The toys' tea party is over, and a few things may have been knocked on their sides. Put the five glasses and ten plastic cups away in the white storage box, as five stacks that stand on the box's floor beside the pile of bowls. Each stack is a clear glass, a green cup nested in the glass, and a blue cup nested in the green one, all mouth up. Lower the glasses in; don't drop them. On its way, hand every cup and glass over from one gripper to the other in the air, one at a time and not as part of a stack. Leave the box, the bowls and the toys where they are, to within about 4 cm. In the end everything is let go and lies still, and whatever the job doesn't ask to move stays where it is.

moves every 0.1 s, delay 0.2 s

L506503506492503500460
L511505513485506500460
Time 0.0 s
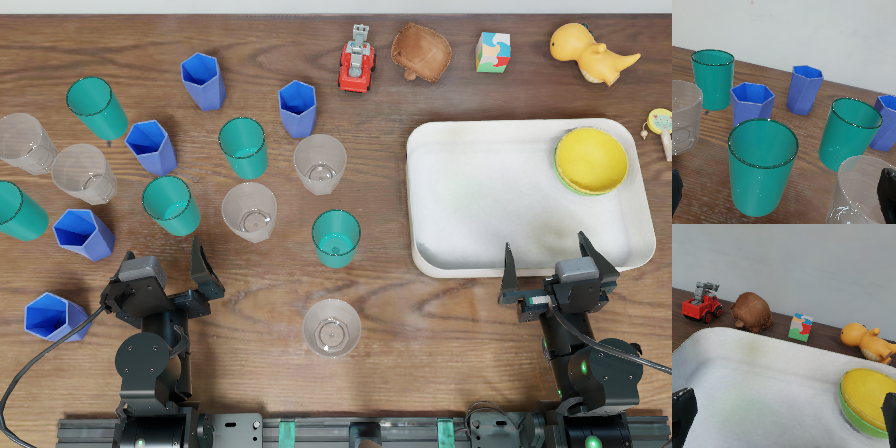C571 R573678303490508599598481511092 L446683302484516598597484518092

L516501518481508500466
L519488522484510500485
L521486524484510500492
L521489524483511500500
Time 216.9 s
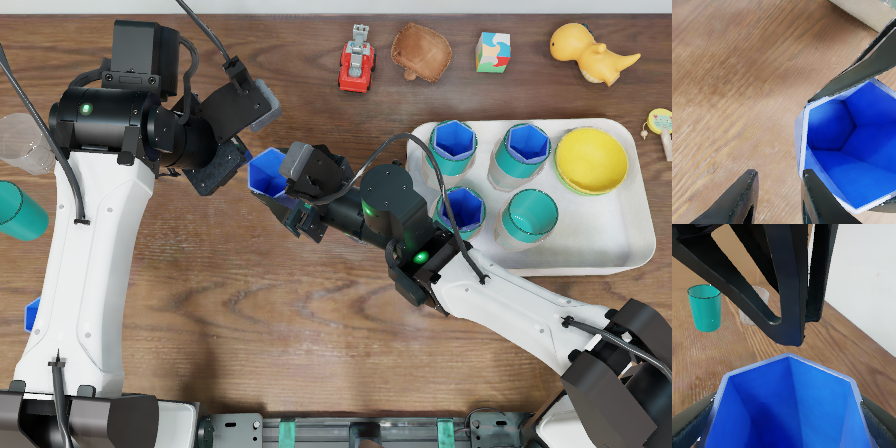C571 R483665322414518548547487587060 L474659326537587533560504420022

R541498495504503498490 L462506506501492498500
R539501494503503497490 L463511506500492498500
R540503494503502497490 L462517506499492497500
R531501493504501498490 L471517504498494497500
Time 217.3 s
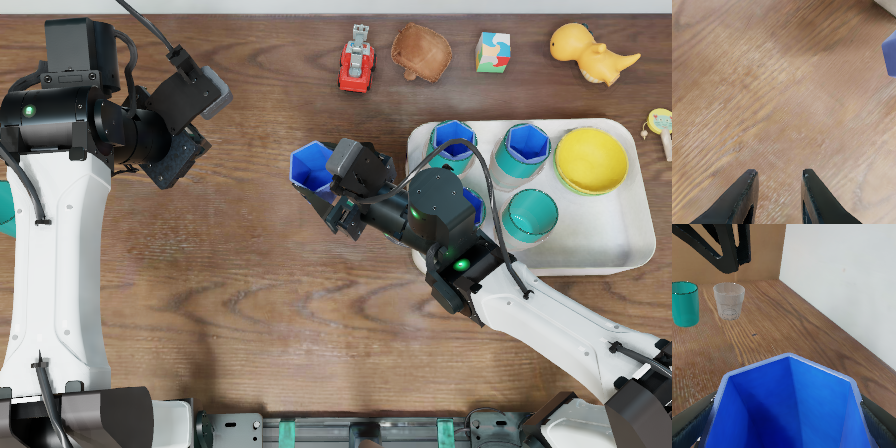C571 R496663323418517555553486584060 L460659329534585540569506428022

R531502493504501498490 L471518503498494497500
R533504492503501497490 L469517505499494497500
R538504493503502497490 L462518506499492497500
R530502493503501498490 L471517504498494497500
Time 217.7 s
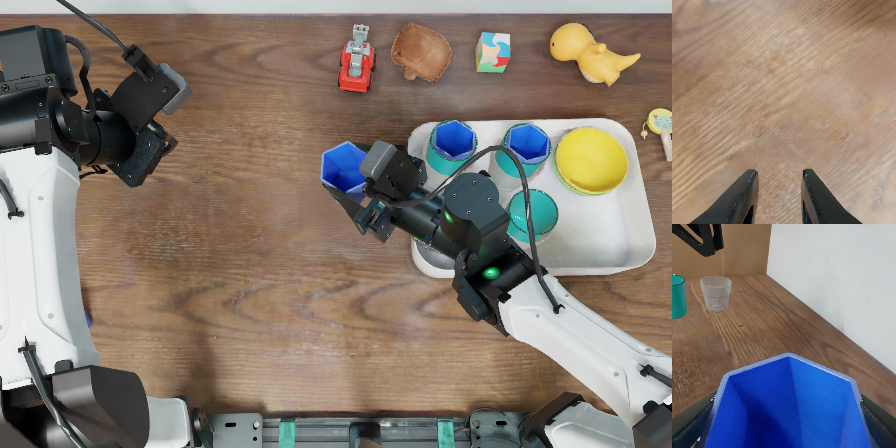C571 R506663323421517558556484581060 L449662332532584543575505435022

R529503492503500498490 L471518503498493497516
R531505492502501497490 L469517504499493497516
R536506491502501497490 L462519505499491496508
R528504491503500497490 L471518503498493496500
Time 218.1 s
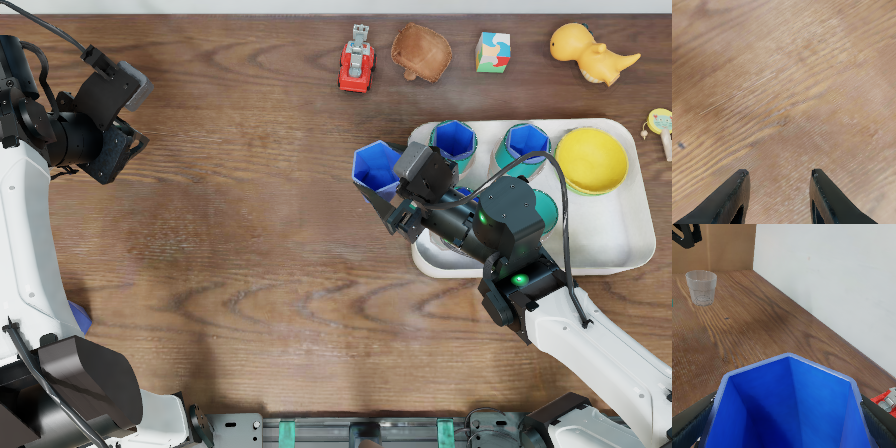C571 R516663323424517562560483578060 L437666335529583547581504442034

R528504491503500497490 L471517504498493496500
R530506490503500497490 L469515505499493497500
R535507491503501497490 L461515508500491497500
R526506490503500497490 L468509507501493498500
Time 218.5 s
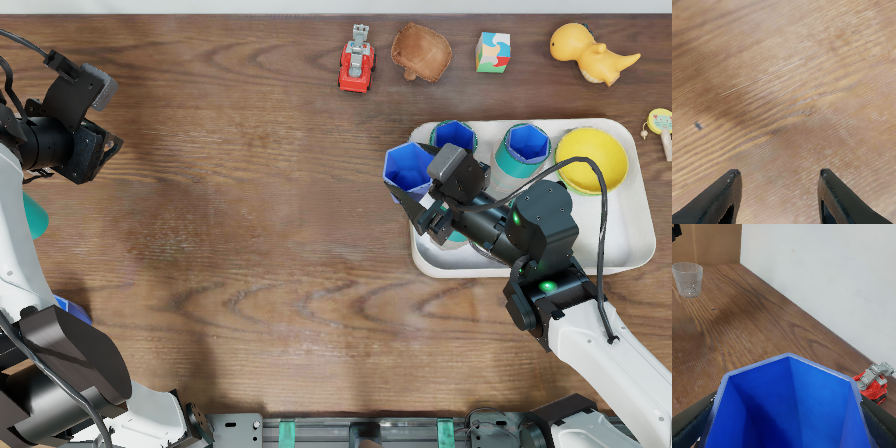C571 R526663323427518566563482575060 L426671337527583548587501450037

R525507490502499497490 L468506508502492498500
R528507490502500497490 L466505510502491498500
R533507490502501497490 L459508511502490497500
R524506489503499497490 L467508508501491497500
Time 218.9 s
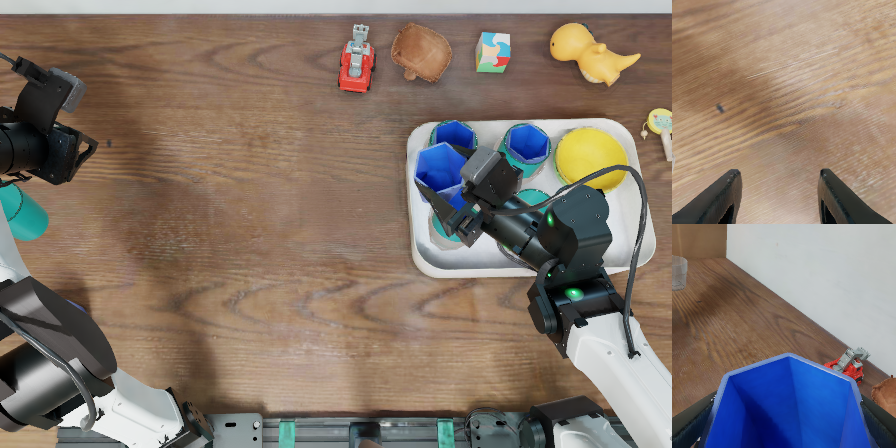C571 R536663324430518569566481572060 L415676339524583551590499457037

R523507489503499497490 L467508508501491497500
R526508489502499497490 L465507509501490497500
R531509490502500497490 L459508511501489497500
R523507490502499498490 L466508507501490497500
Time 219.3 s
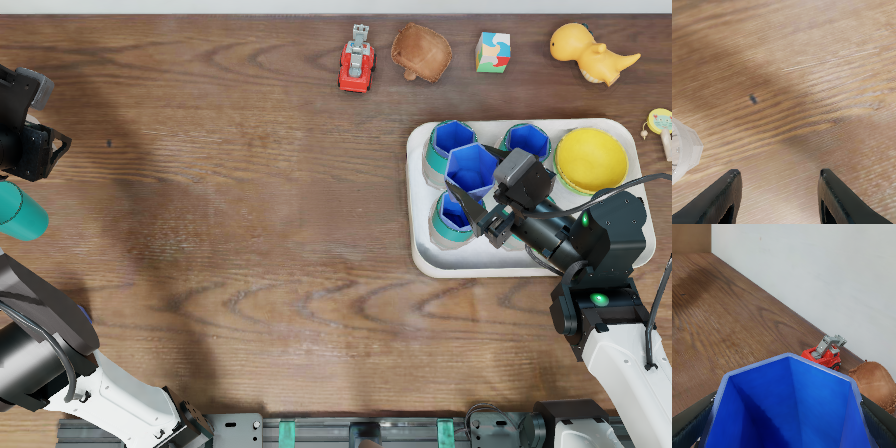C571 R546663323433518572569479569060 L404680342521582553594498466037

R521507489502498498490 L467509508501490497500
R524508488502498497490 L464508509501489496500
R529507489502500497490 L458509510501488496500
R521505489503498497490 L466509507501490496500
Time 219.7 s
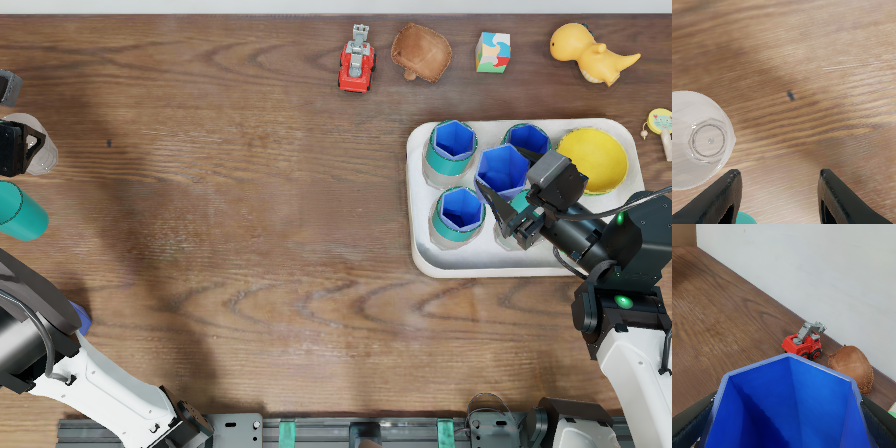C571 R556664323437518575572479566060 L393683344517581555597497475037

R518503489504498497490 L466510507501490497500
R519504490504498497490 L464509509501490497500
R523504491504499497490 L458510510501488497500
R517505492503498498490 L466510506500490496500
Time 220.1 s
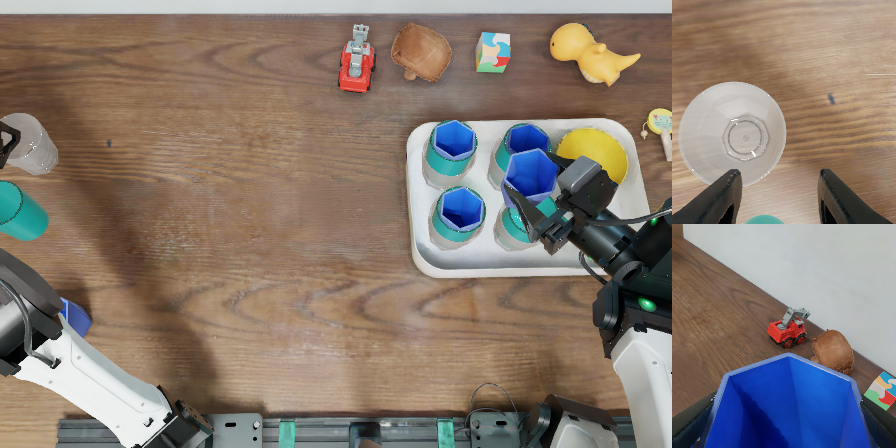C571 R565665323440519577574478563060 L381687347514581558599495484037

R512508493503497498490 L472513504500491496500
R509509494502497498490 L477512505500492496500
R508509494502498498490 L478512505500492497500
R506508494503498498490 L480512504500493497500
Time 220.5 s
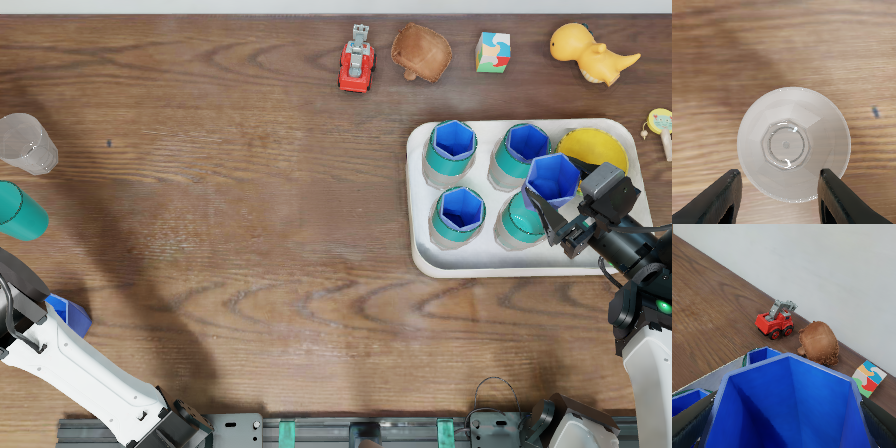C571 R572667322442519579575477561060 L370691350510580559600493493037

R503507494502498499490 L486508501500494498500
R501510494502497499490 L491507502500496498500
R499513493 L494507503500497499500
R499515493 L495510504
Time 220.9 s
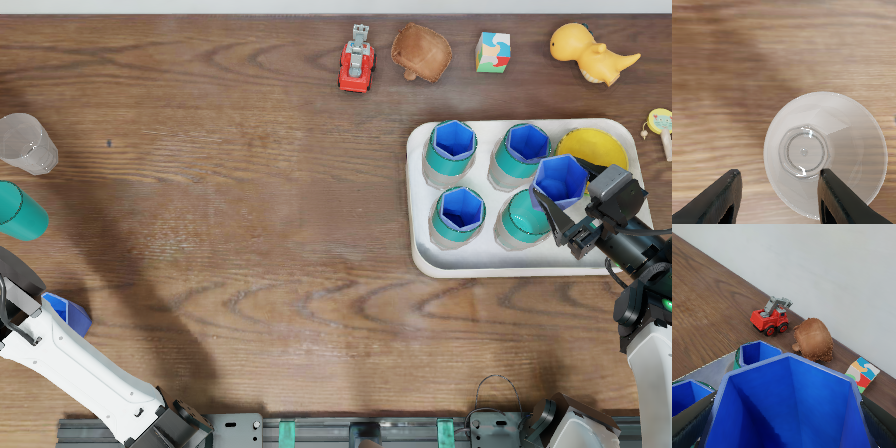C571 R574667322442518579575475561060 L366694352509580560600491497037

R498516492 L497512504
R499515493 L499512504
R499515493 L500514504498498498500
R499515493 L500515502498498498500
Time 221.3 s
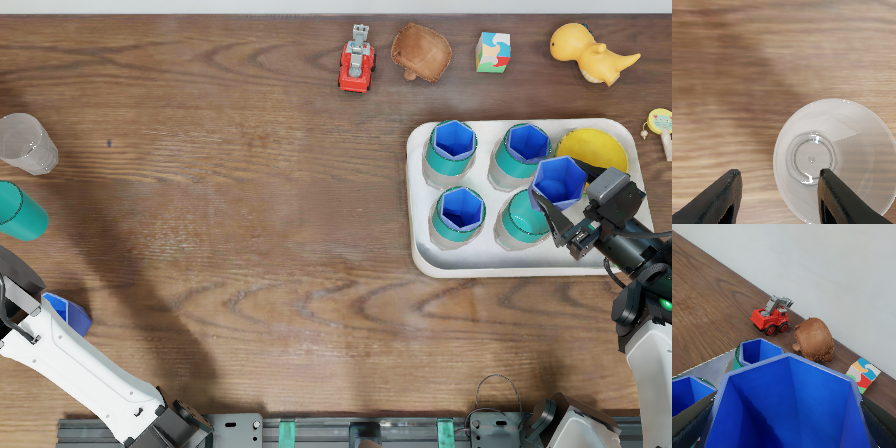C571 R574669322441518579575474561060 L364695353507579561600492498037

R499513492 L500514502498498498500
R499511492 L501510501498499498500
R499509492 L502509500497499498500
R498508493 L502509500498499498500
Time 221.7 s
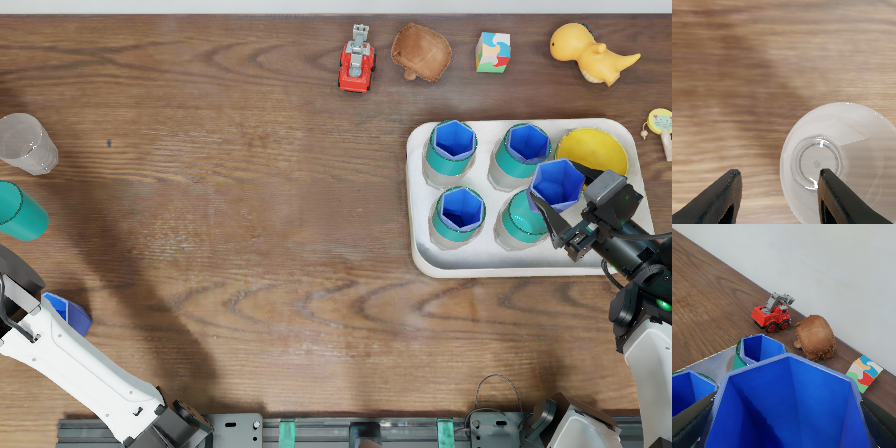C571 R575671322441518579575474561060 L364697354507579562600492499037

R498509493 L501507500
R498509493 L501504501
R499506494 L501504501
R499503496 L501503501
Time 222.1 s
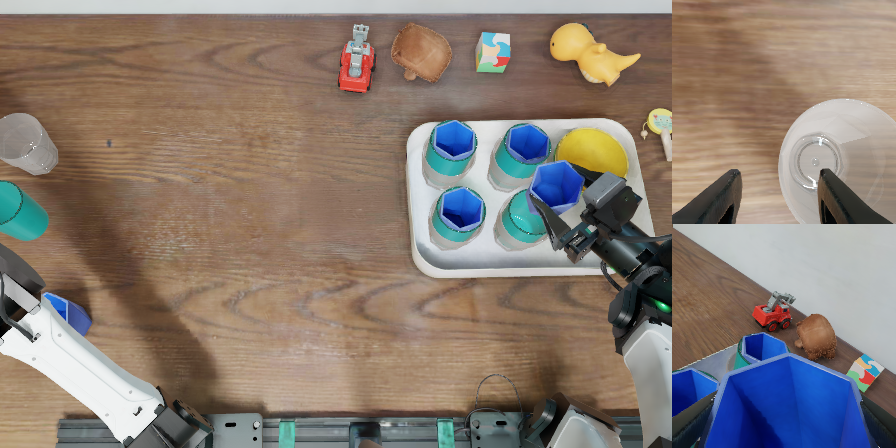C571 R574672321441518579575474562060 L364698354508579561600491500037

R499501498
hold
hold
hold
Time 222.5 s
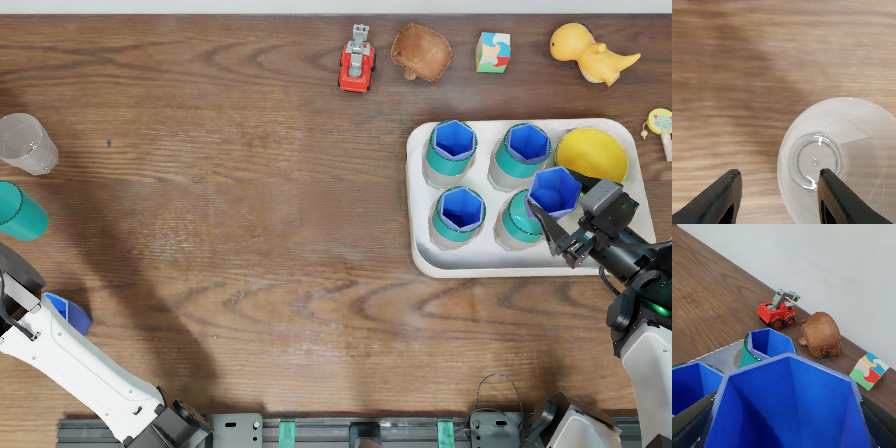C571 R574673320440518578574474563060 L364699354508580560599490500037

hold
R499504501499501499490 L502507502
R498509501499500498490 L503516505
R498512502 L505522506
R499515502 L508527505497500498500
R499513501 L507527506497500498500
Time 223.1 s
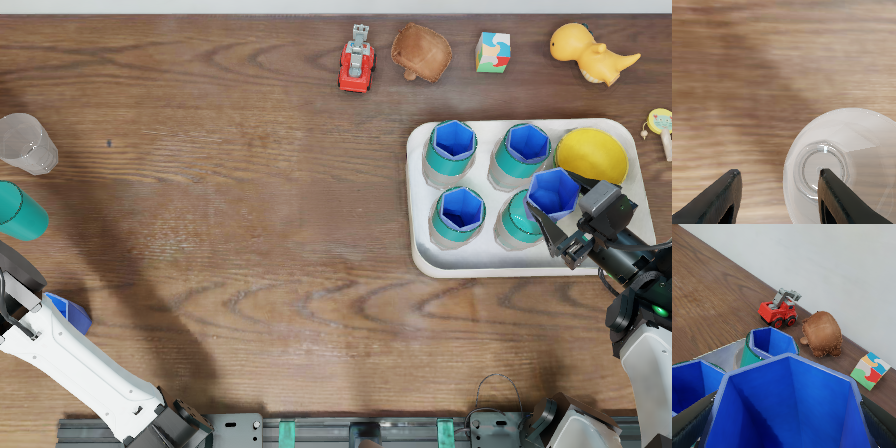C571 R574674320440518578573473563060 L364700356506578562600492500037

R498511500 L506527506497499498500
R496507499 L504521502498499498500
R494506498 L503515498498499497500
R493505497497501501490 L502511496498499498500
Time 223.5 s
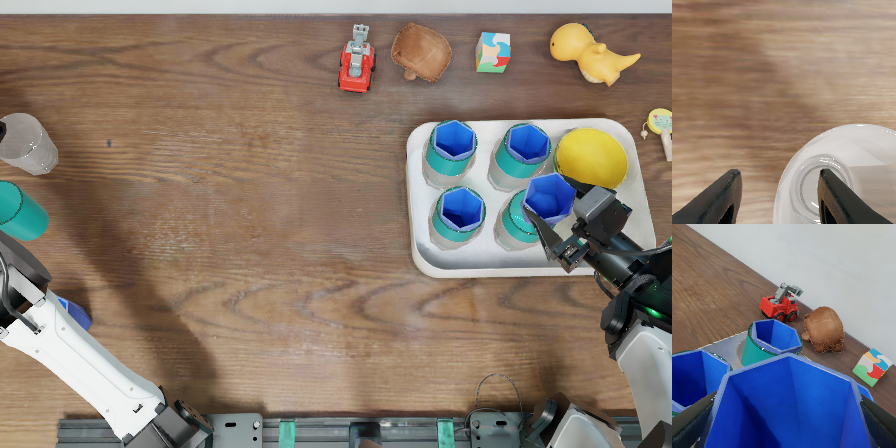C571 R574677319440518578573473563060 L365705359506579561600492500037

R492502497497501502490 L502509496
R498501500494502505490 L502509496
R502503503492502509490 L502509496
R506504507489502511490 L502507497
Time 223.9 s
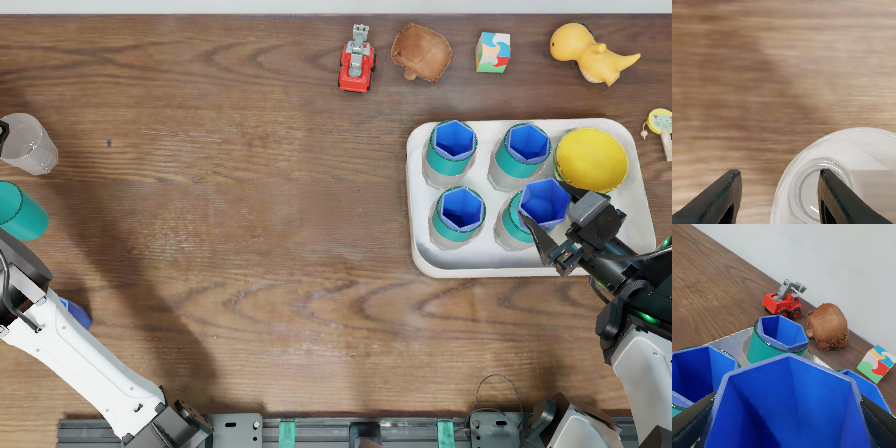C571 R573679318440519578573474563060 L365707359506579561600492500037

R508505510488501513490 L500504498
R511502513489500514490 L500502499
R512499514489500514490
R508496510493500511490 L499500499500500500463
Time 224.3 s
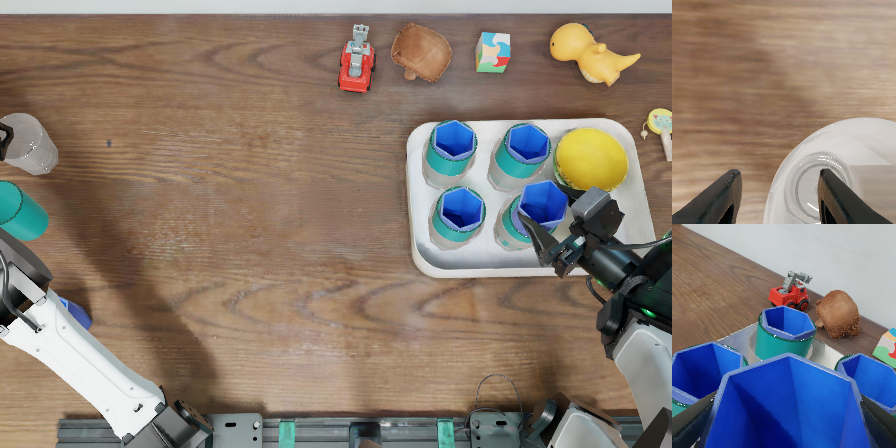C571 R574682319439521577576487564060 L366709359507580560600491500037

R504493507497500506490 L499500499500500500463
R502493504498499504490 L499500499500500500486
R502494505 L500500499500500499492
R502494505 L500500499500500499492
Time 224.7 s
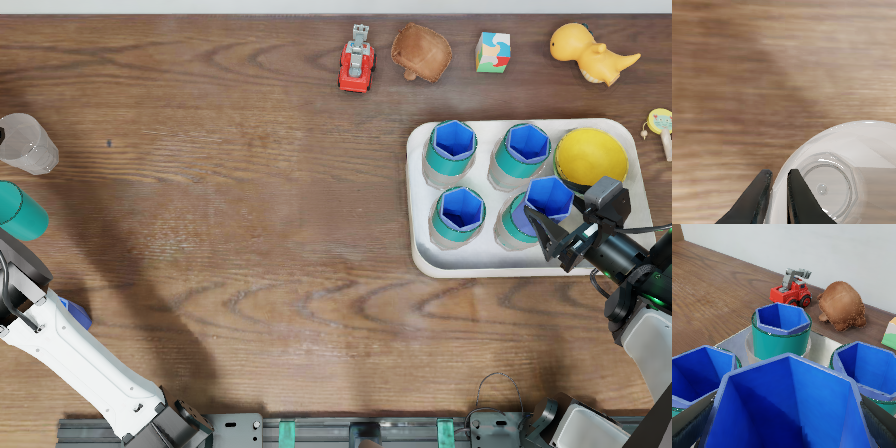C571 R576683321438521575577499564060 L366709359507580560600491501009

R502494505 L500500499500500499492
R501495503 L499487499
R501497502 L499474499
L497459502503500502492
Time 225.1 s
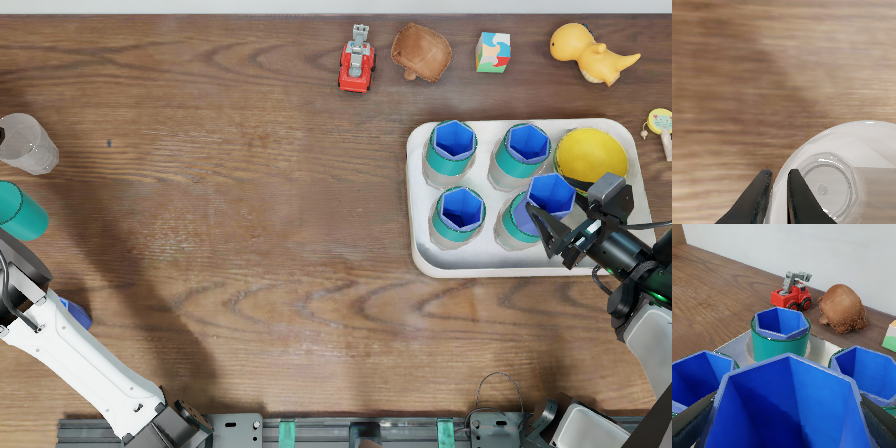C571 R576682322437521575576500564060 L366709358507580559600490501009

L492445507508500506492
L491437507510500508492
L492441506509500507492
L493437505510500508492
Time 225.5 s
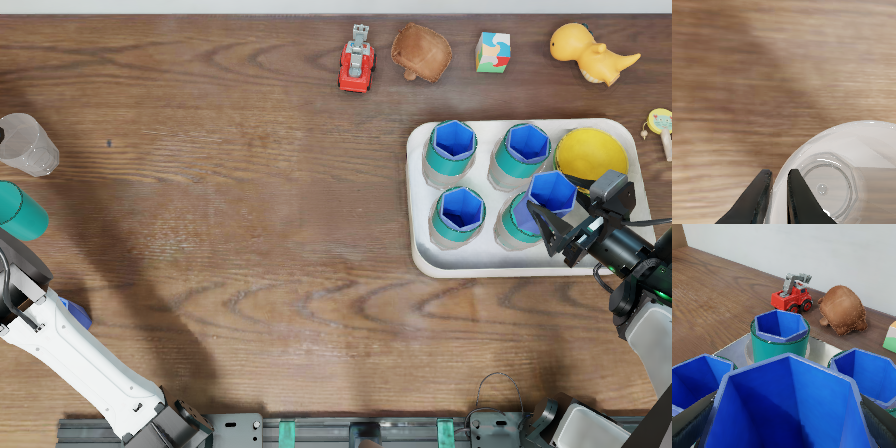C571 R576681322437520575576501565060 L367705357510582557599487501009

L493434506512500509492
L494435504512500509492
L494431504513500509492
L494430504513500510492
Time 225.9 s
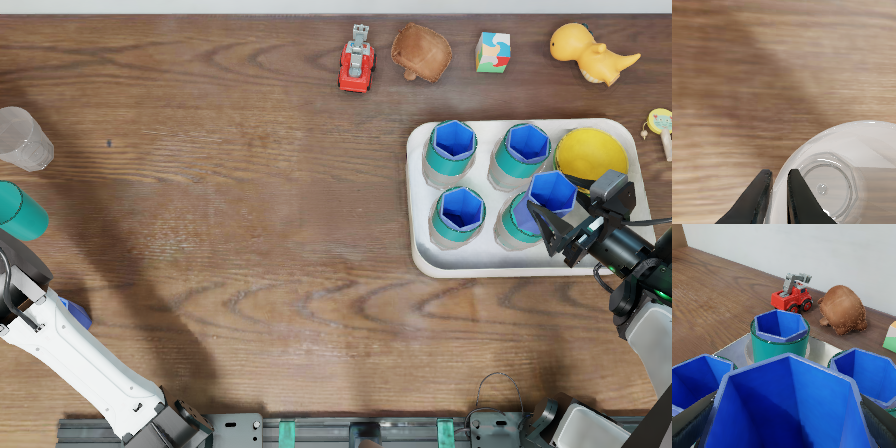C571 R576681322437521575576501564060 L367701358509581557599488501009

L495433504512500509492
L495437503512500508492
L495439503511500508492
L496438503512500508492
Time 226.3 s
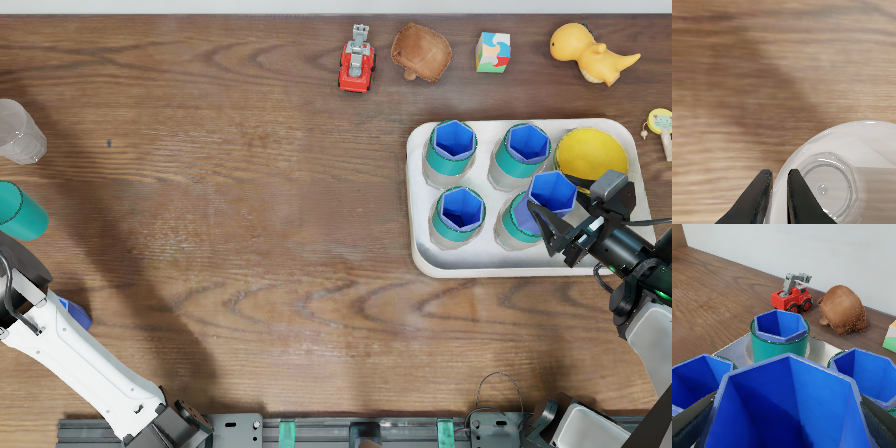C571 R576681322437521575576501564060 L366696358507580560600491501009

L496435503512500508492
L496437502512500508492
L496440502511500508492
L496443502511500507492
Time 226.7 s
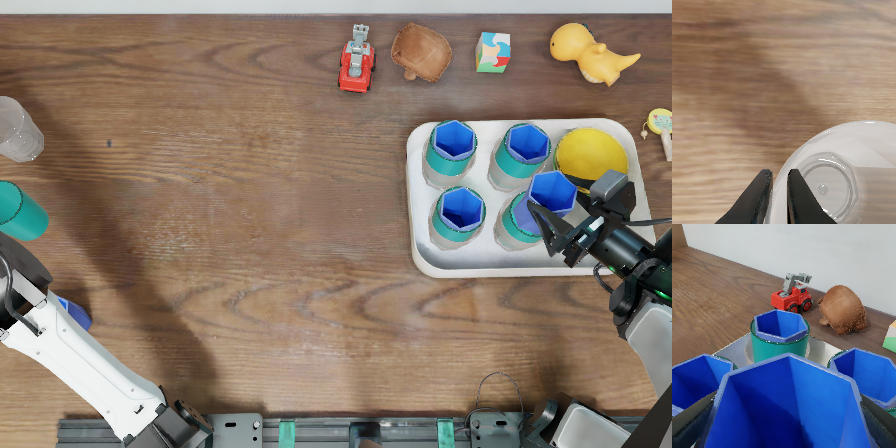C571 R576681322437521575576501564060 L366694358506579561600492501009

L496445502511500507492
L496446502511500507492
L496446502510500507492
L498451501509501506492
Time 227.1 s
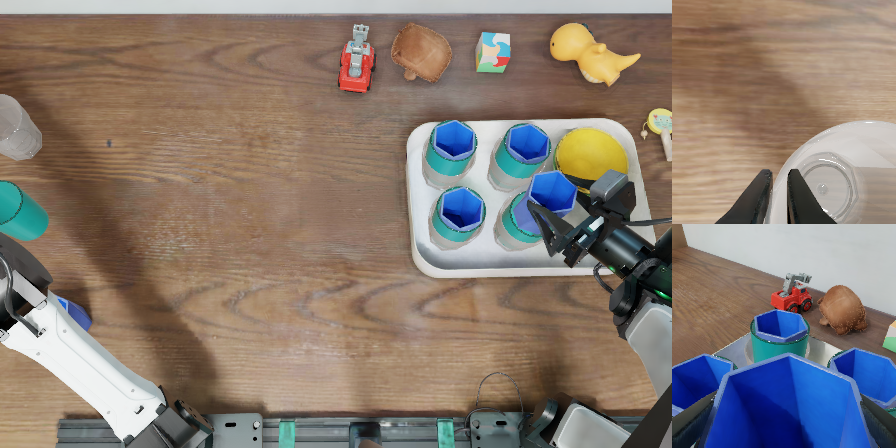C571 R576681322437521575576501564060 L366692358505579562600493501009

L499463502507501504492
L501481501504501502492
L501497500
L501506499
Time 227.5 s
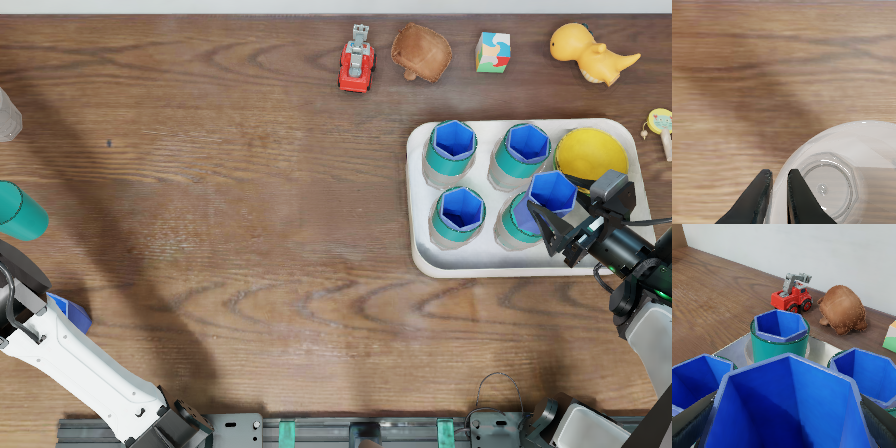C571 R576681322437521575576501564060 L365679359501573568600499500009

L500507499
L500507499
L500507499
L500507499
L500507499
L500506500
L500505500
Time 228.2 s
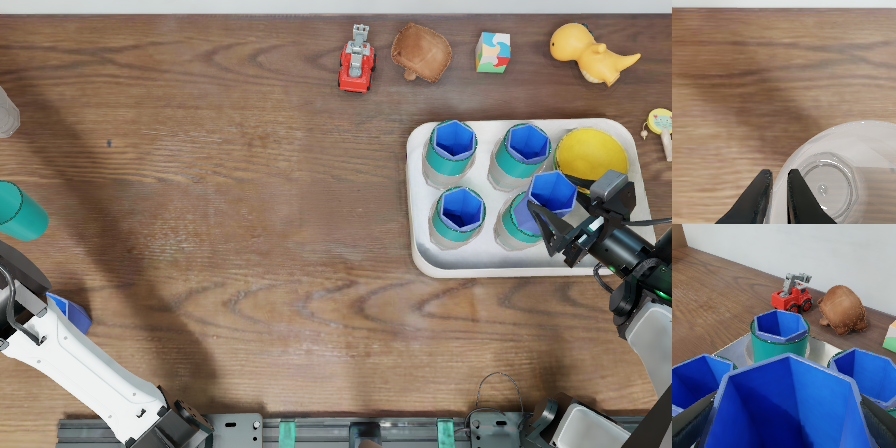C571 R576681322437521575576501564060 L365678359501572569600499500009

L500504500
L500504500
L499502501
hold
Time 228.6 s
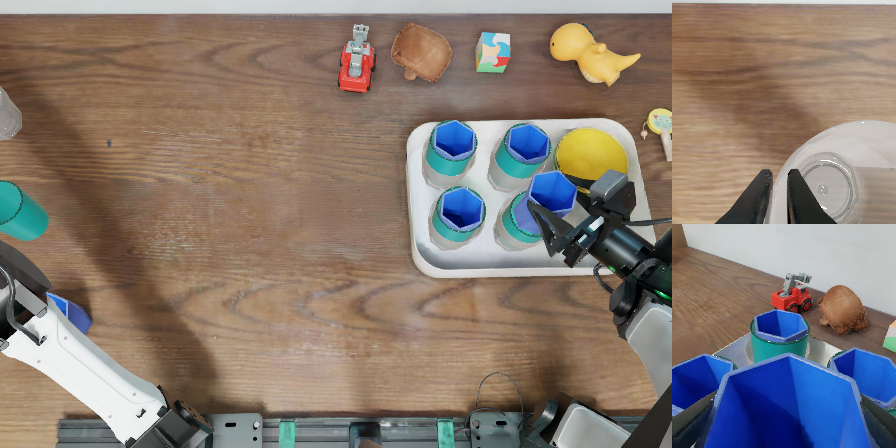C571 R576681322437521575576501564060 L365679359501573569600498500009

hold
R500512500 L514499499499504501492
R500523501 L529498497499508502492
R499525499 L531495496499508502492
R497530494497500502490 L538483497501511505492
R496530494 L544475498503513507492
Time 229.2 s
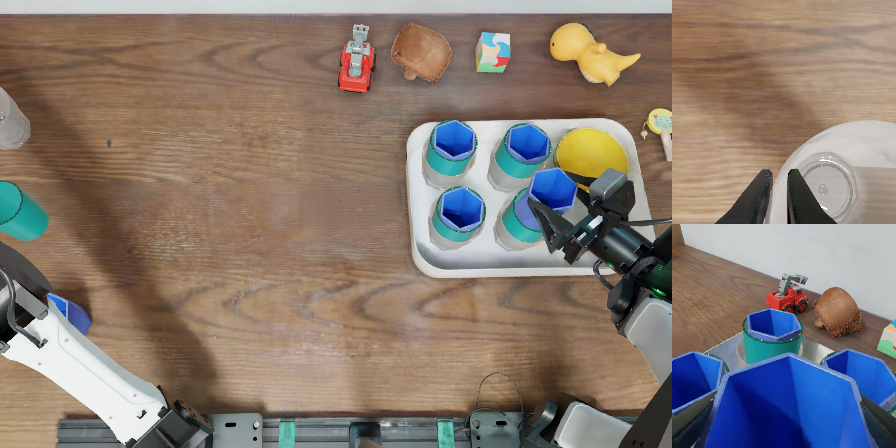C571 R577684324437519575576499565060 L368683357504575566600496498009

R496526493497501501490 L538477498503512506492
R497518493496501502490 L540480497502512505492
R498509495497501501490 L542485495502513504492
R498507496 L537489496501511503492
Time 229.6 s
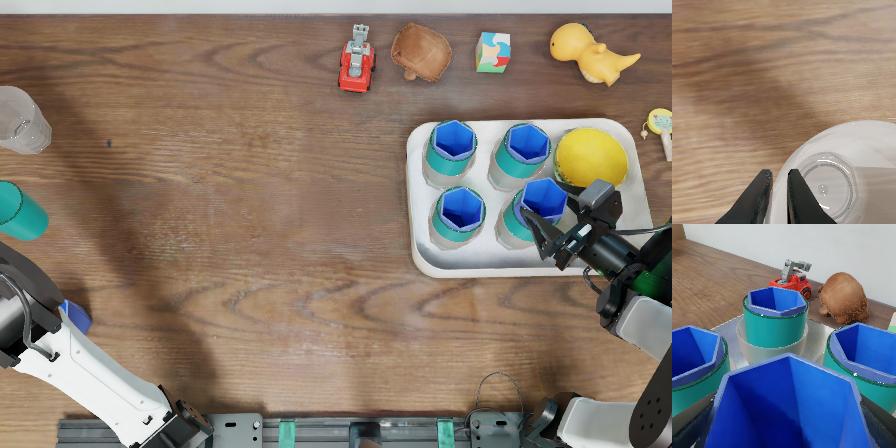C571 R577690323436519575576499565060 L379679355508575565599500488009

R498507496 L540486497502513504492
R498507496 L544485496502514505492
R498506496 L538486496502512504492
R499505497499501500521 L540485496502513504492
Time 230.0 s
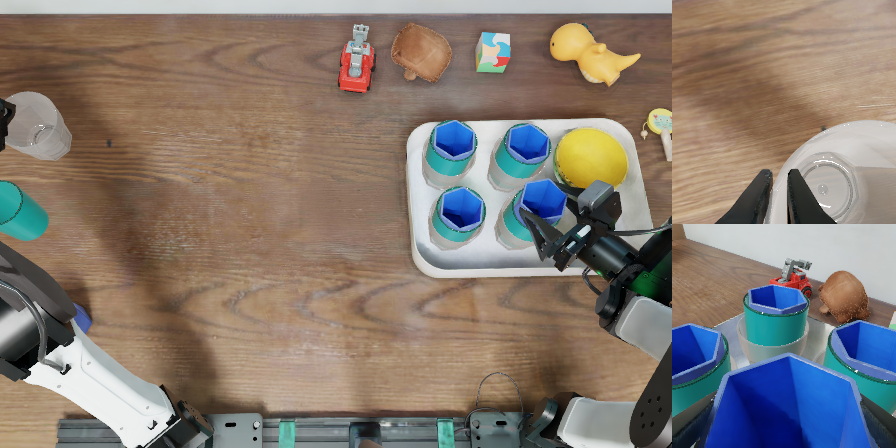C571 R577691323436520575576500565060 L389679352512576563598502478009

R499503498500501500521 L543486494502513504492
R499502499500500500514 L537489495501511503492
L541489494501512503492
L543490492501513503492
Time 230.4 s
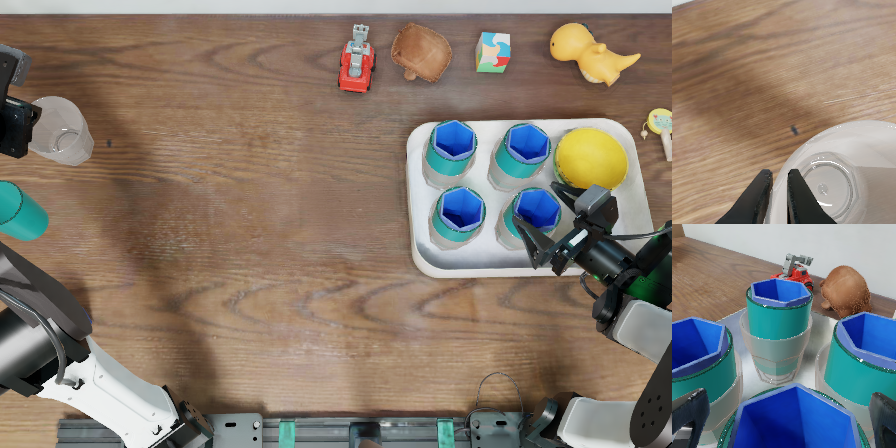C571 R576692322437520575576500565080 L400676350516577562594506468009

L537492493500511502492
R505489495 L540490493500512503492
R510478490 L543491491500513503492
R510471493504500498500 L537493491500511503492
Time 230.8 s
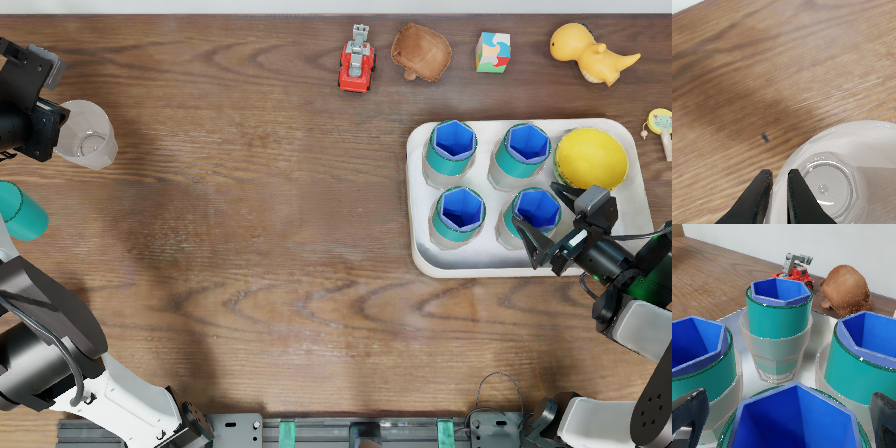C571 R576693322437521575576502564080 L410674349521577560590509458009

R509462494509498495500 L538492491500512503492
R509457493509497495500 L540493490499512504492
R508460495511497494500 L535495491499510503492
R495459497513493491500 L538494491500511503492
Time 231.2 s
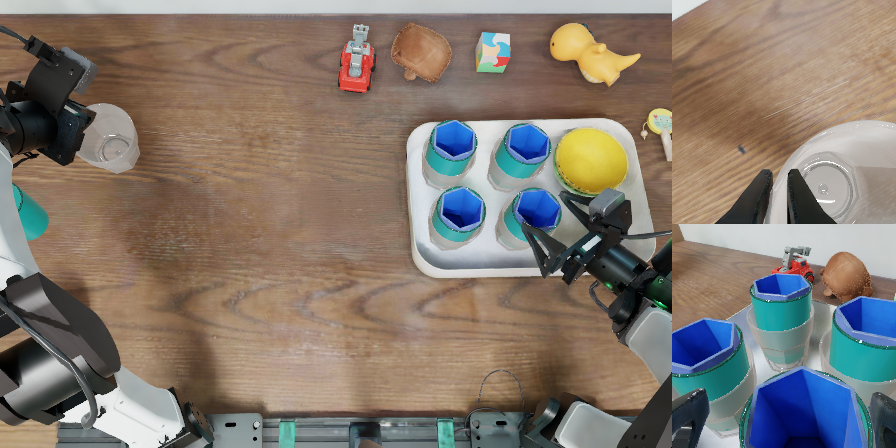C571 R579689318438525574578512561080 L421672346525578557585510448009

R482463495510490492500 L540494489499512504492
R483467496510490492500 L534495490499510503492
R474470498512488490500 L532495491499510503492
R465475499511486490500 L529496490499509503492
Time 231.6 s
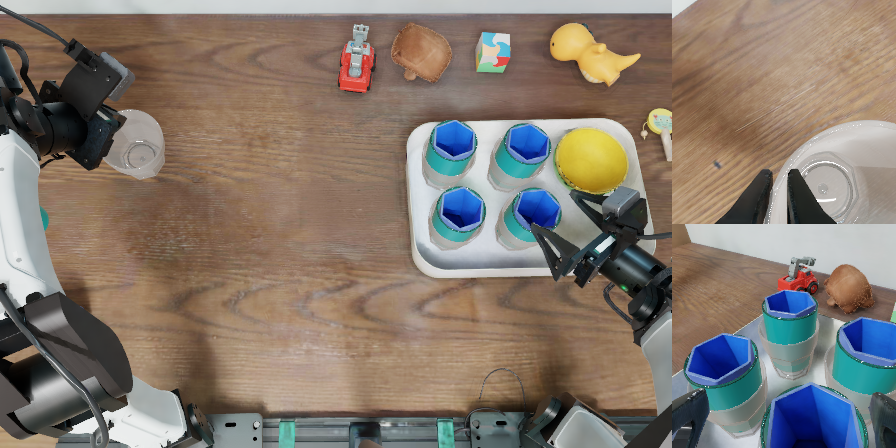C571 R579683315437525574577509563080 L430671344529579554579512441009

R457476498509485489500 L534497489498510504492
R471480500508490491500 L526497492499508503492
R472481501508491491460 L525497492499507503492
R467482500507490490460 L526498490499508503492
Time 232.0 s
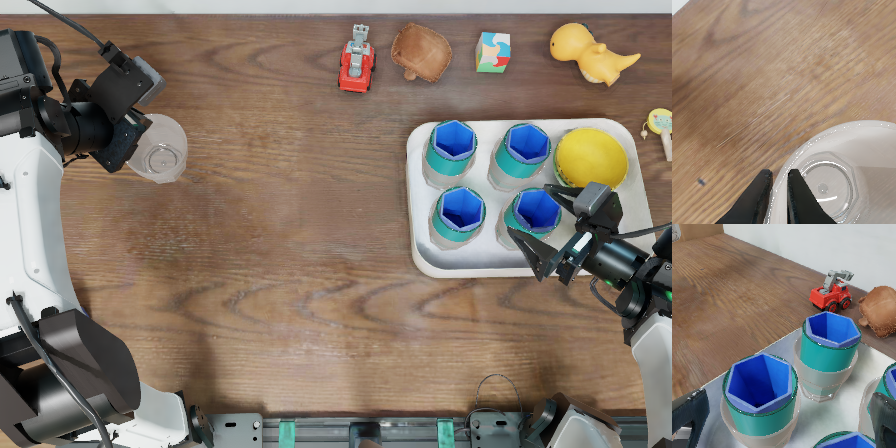C571 R567677314428526564567500574080 L441669342532580551572514432009

R459479499507488489471 L533498488498509503492
R471480501508491491490 L527497490499508502492
R472481501508492492495 L525497491499507503492
R467481500507490491500 L526498490499508503492
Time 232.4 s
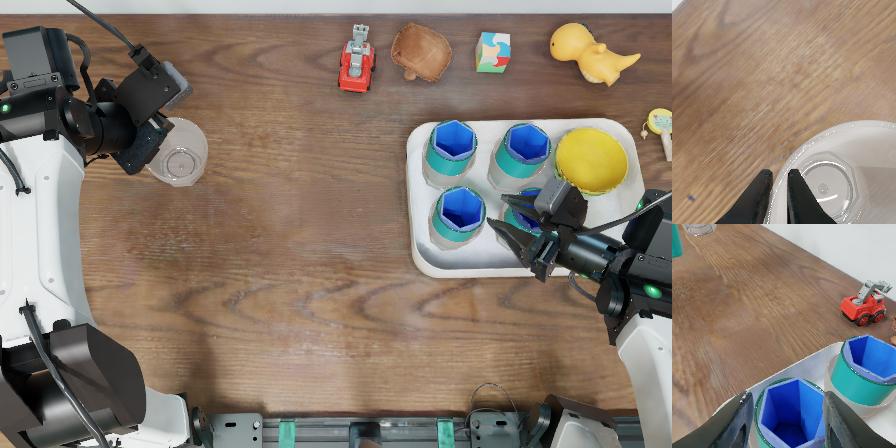C571 R556675313423531556557494582034 L449668340534581548566515427009

R459479498507488491500 L532498488498509503492
R470480501509491492500 L525498490499508503492
R471482501508492492500 L524497490499507503492
R466483500506491492500 L526497490499508503492
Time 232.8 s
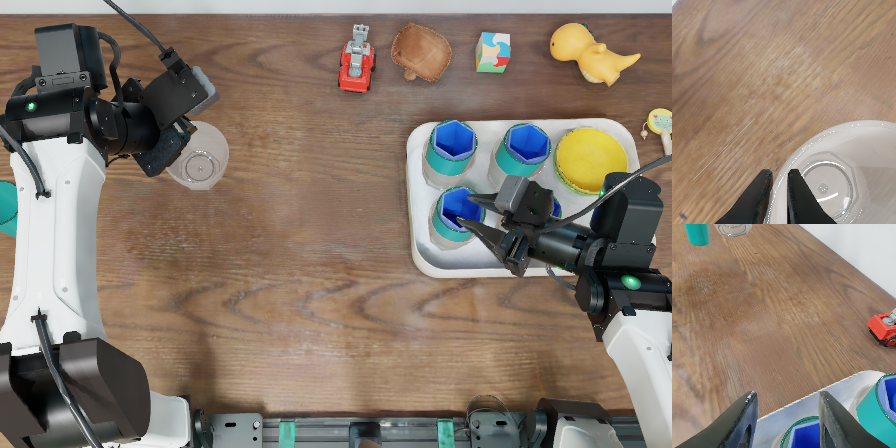C571 R544672312419536547546488588032 L457667339537582545560516422009

R459481500507488491500 L531497489498509504492
R470484502506492493500 L524496491499507503492
R470485502506492493500 L523494492500507503492
R466484501506490493500 L524492493501507503492
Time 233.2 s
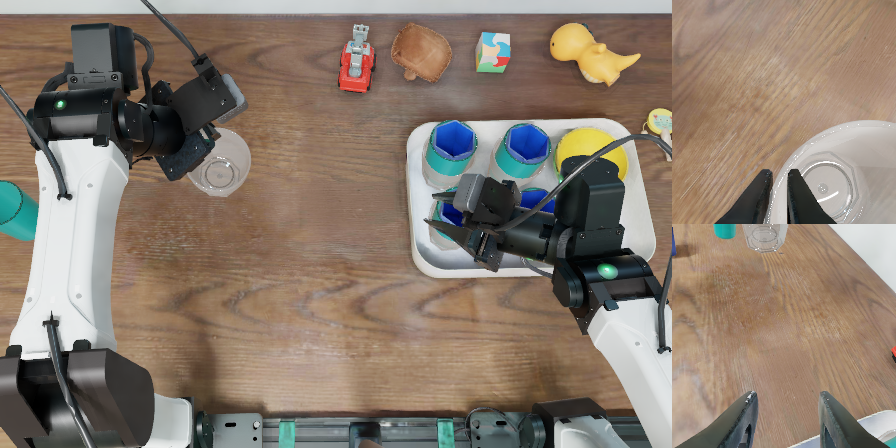C571 R533669311417541538534483593032 L465668336538583540553515417009

R458482500507488492500 L530490492501509504492
R469484501507491494500 L524489494502507503492
R469484501507491494500 L523487495502507503492
R465484500507490494500 L524487495502507503492
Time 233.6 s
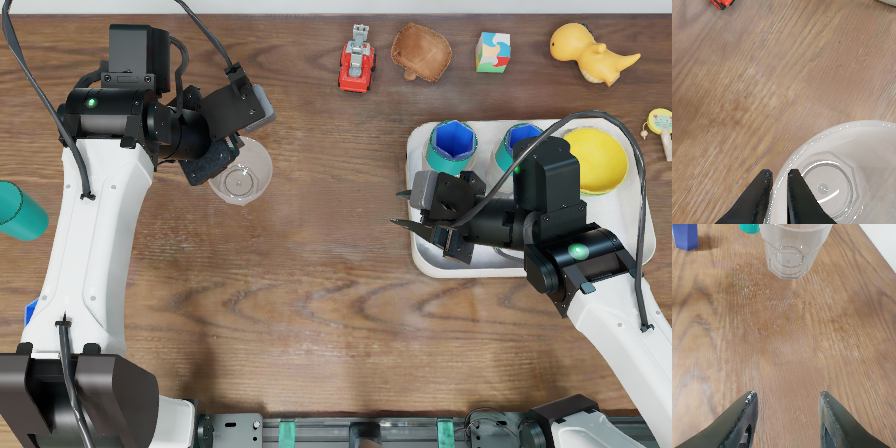C571 R523667310417546530523480595032 L472668334539585535547514413009

R459482499507488494500 L528486495502508503492
R468483500507490495500 L523489496502506502492
R472484501507492496500 L519491497502505502492
R475485500506492496500 L517493497501504503492
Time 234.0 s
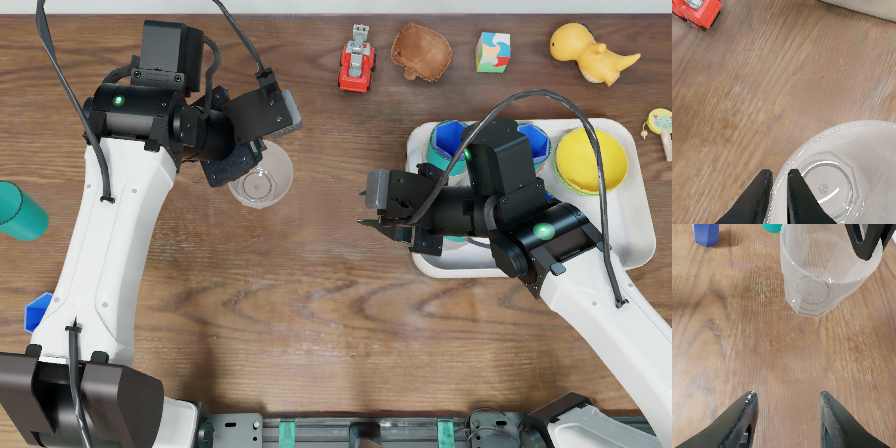C571 R511665309418553520509477597032 L481666331541586532538516409009

R475486499506492497500 L517492498501504502492
R478487499506493498500 L515493499501503502492
R482487499505494498500 L512495499500502502492
R485488499505495499500 L511496499
